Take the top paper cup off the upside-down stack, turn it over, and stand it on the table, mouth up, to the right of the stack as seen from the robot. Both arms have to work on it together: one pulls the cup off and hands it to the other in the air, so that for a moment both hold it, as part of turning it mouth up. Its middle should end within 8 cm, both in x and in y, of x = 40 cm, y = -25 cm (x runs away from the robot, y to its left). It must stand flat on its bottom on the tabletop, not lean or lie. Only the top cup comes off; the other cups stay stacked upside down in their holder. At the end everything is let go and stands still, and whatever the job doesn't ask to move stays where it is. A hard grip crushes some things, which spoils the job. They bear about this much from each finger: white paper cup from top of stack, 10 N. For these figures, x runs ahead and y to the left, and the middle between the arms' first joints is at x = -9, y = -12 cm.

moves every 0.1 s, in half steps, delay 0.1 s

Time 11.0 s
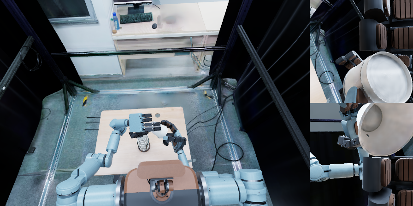C555 R509745365409460490529455415114e602773304 L496734368566569530571430504054e426751325

R489484509500500500493
R492488509499500501493
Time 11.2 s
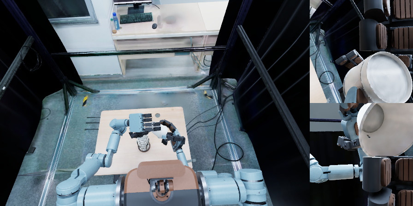C555 R507743365409460490529455416107e600773305 L496734368566569530571430504054e426751325

R493492510500500500493
R497496506500500500493
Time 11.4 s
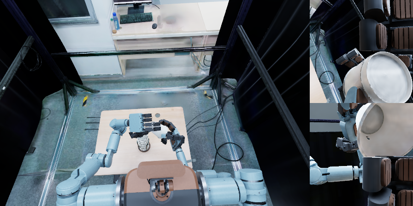C555 R507742366409460490529455416100e599773306 L496734368566569530571430504054e426751325

R499498501500500500493
R500500500500500500493
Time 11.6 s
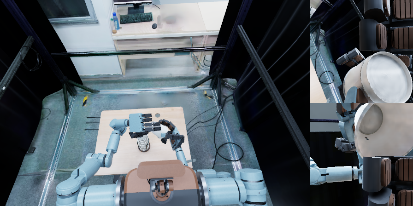C555 R506742367409460490529455416093e598773306 L496734368566569530571430504054e426751325

R500500500500500500493
R500500500500500500493
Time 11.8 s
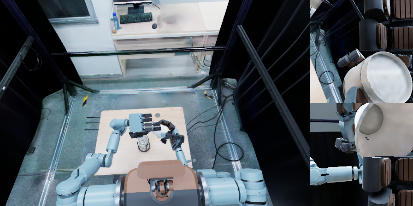C555 R506742367409460490529455416086e598773306 L496734368566569530571430504054e426751325

R500500500500500500493
R500500500500500500493
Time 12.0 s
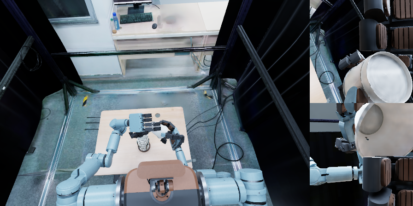C555 R506742367409460490529455416079e598773306 L496734368566569530571430504054e426751325

R500500500500500500493
R500500500500500500493
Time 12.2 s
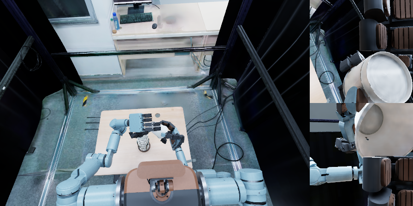C555 R506742367409460490529455416073e598773306 L496734368566569530571430504054e426751325

R500500500500500500493
R500500500500500500493
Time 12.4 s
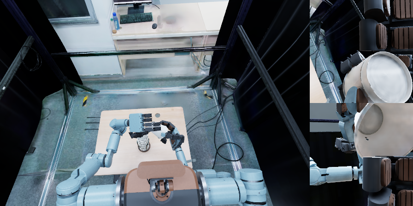C555 R506742367409460490529455416071e598773306 L496734368566569530571430504054e426751325

R500500500500500500493
R500500500500500500493
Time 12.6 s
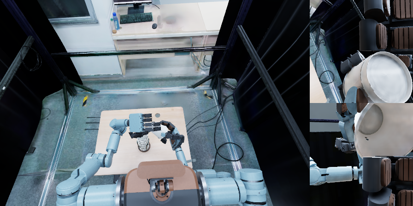C555 R506742367409460490529455416070e598773306 L496734368566569530571430504054e426751325

R500500500500500500495
R500500500500500500495
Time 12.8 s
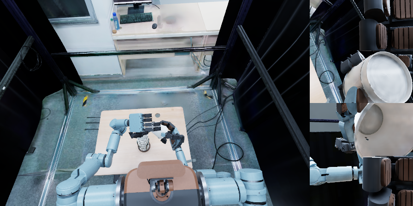C555 R506742367409460490529455416070e598773306 L496734368566569530571430504054e426751325

R500500500500500500507
hold
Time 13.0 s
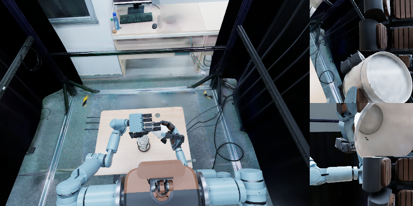C555 R506742367409460490529455416070e598773306 L496734368566569530571430504054e426751325

hold
hold
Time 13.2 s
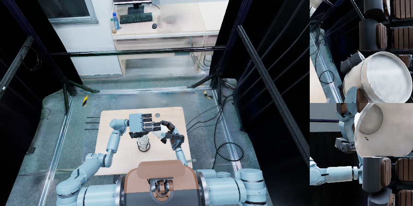C555 R506742367409460490529455416070e598773306 L496734368566569530571430504054e426751325

L499500501500500500540
L499500501500500500540
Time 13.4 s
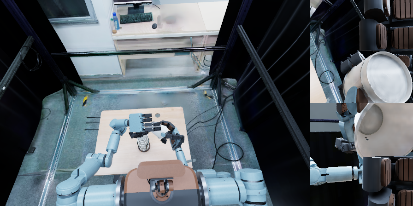C555 R506742367409460490529455416070e598773306 L496734368566569530571430504059e426751325

R500500500500500500507 L494498500500500500535
R500500500500500500507 L492498500500500500519
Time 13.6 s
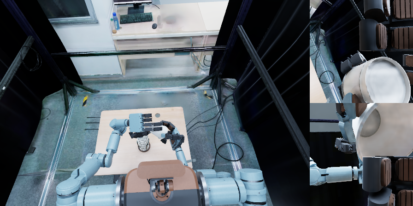C555 R506742367409460490529455416067e598773306 L496734368566569530571430504086e426751325

L484492501501500499508
L479488502
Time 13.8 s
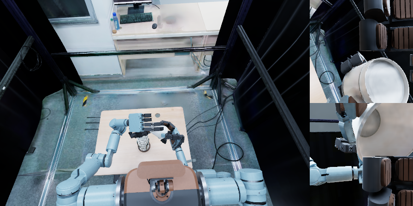C555 R506742367409460490529455416067e598773306 L495734368566569530571430504098e426751325

L480484503
L482482504
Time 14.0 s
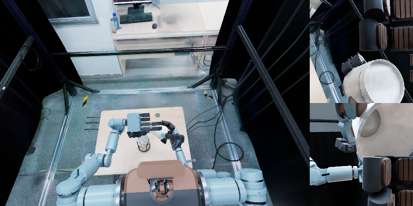C555 R506742367409460490529455416067e598773306 L492732368566568530571430504098e425751325

L480480503
L480480503
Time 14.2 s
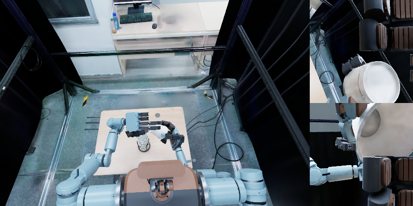C555 R506742367409460490529455416067e598773306 L490731368566569530571430504098e424751325

L484478504
L486476503
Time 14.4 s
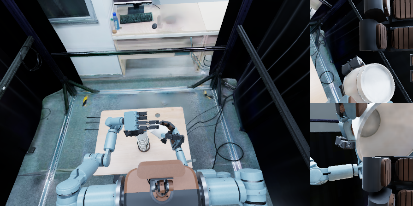C555 R506742367409460490529455416067e598773306 L489729369566569530571430504098e423751326

L490474501
L493474501
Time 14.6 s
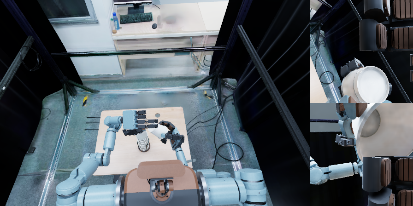C555 R506742367409460490529455416067e598773306 L487726369566569530571430504098e423750326

L496474501
L496474501
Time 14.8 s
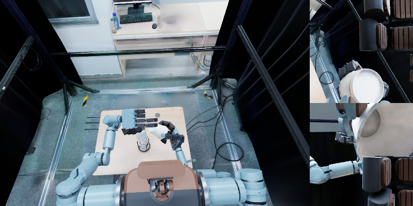C555 R506742367409460490529455416067e598773306 L487723369566569530571430504098e423750327

L499484501
L500494500
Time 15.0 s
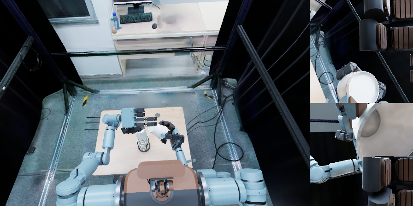C555 R506742367409460490529455416067e598773306 L486721369566569530571430504098e423749327

hold
hold
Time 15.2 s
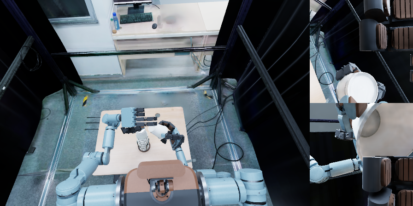C555 R506742367409460490529455416067e598773306 L486721369566569530571430504098e423749327

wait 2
R489506494506496491500e503498506
R462530482524488467500e511492520
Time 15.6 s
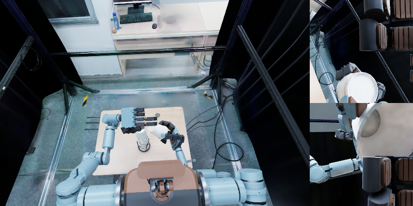C555 R506742367408461489529455415067e598772306 L486720369566569530571430504098e423749327

R433568468545480438500e520484539
R426620466563472411500e529476554
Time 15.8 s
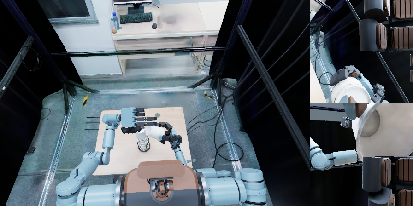C555 R500746364404479480527461412067e600771309 L486720369566569530571430504098e423749327

R446676478576468389500e536468563
R494730506584468375500e540460568
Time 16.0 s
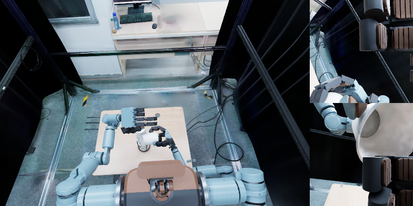C555 R492761360408522469526475407066e603768315 L486720369566569530571430504098e423749327

R558756549587470367500e543454565
R626752594584476367500e543452559
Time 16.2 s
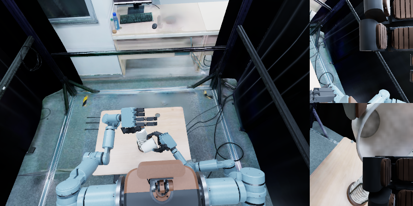C555 R493788361435572475530493405066e607764322 L486720369566569530571430504098e423749327

R676714624576480375500e538452552
R694658633563484391500e534456542
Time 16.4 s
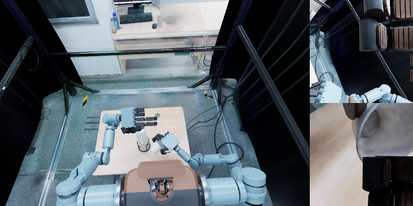C555 R508814372480598498538506408066e611759328 L486720369566569530571430504098e423749327

R672600617546490416500e527466530
R609548574527494450500e516480515
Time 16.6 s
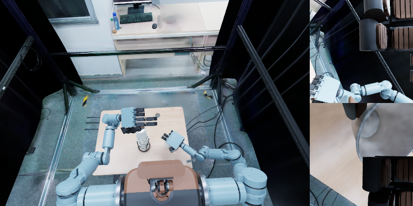C555 R528829386518596520546510412067e615755332 L486720369566569530571430504098e423749327

R543514528510498482500e506492506
R509502506
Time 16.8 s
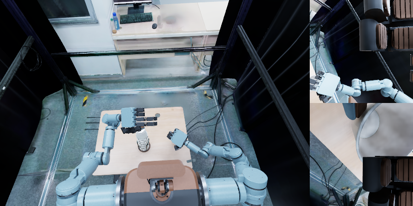C555 R538833392531591527549509413067e616753333 L486720369566569530571430504098e423749327

hold
hold
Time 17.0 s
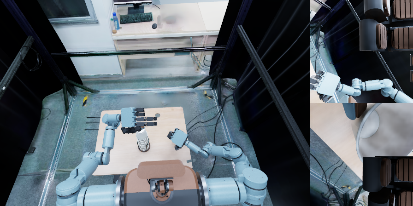C555 R538833392532591528549509413067e616753333 L486720369566569530571430504098e423749327

hold
R500510500
R499520499
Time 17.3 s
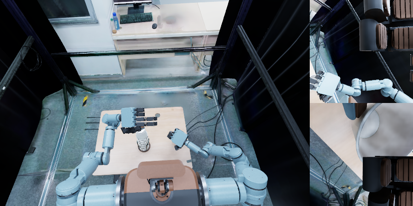C555 R538834393532591528549510413067e616753333 L486720369566569530571430504098e423749327

R499524499
R499524499499500501500
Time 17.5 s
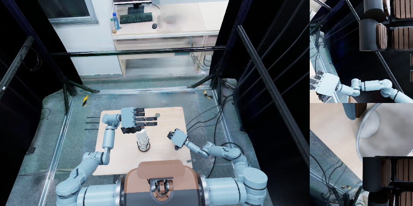C555 R538836393532591528549510413067e614754333 L486720369566569530571430504098e423749327

R500520500
R501516499
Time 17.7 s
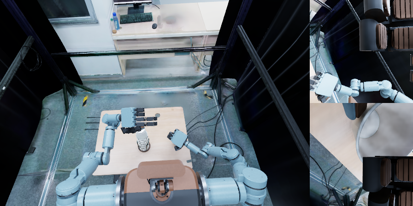C555 R538838393531591527548510413067e612755332 L486720369566569530571430504098e423749327

R500510497
R499506499
